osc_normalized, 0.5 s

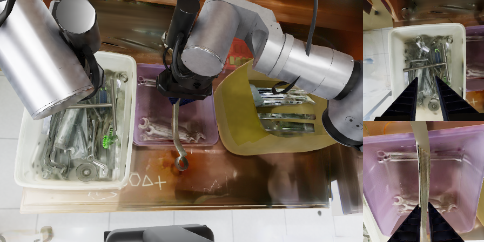R 368 47 78, 0 -1 -100, -6 -100 1, 15. L 365 277 183, 33 -2 -94, -5 -100 0, 34. Camera 145 202 717, 26 -24 -94, -4 -97 24

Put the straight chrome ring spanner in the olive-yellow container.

[-0.064, 0.001, 0.146, -0.001, -0.002, -0.002, 1.00, 0.000, 0.000, 0.000, 0.000, 0.000, 0.000, 0.33]
